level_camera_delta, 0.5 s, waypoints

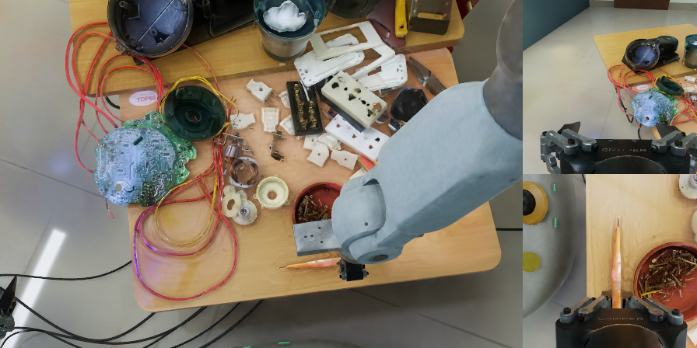R 130 1059 171, 0 100 0, -12 0 99, 12. L -359 825 120, 7 59 80, 99 4 -11, 104. Camera 1073, 0 96 29, 100 0 0

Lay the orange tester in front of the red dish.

R499501501500500500515
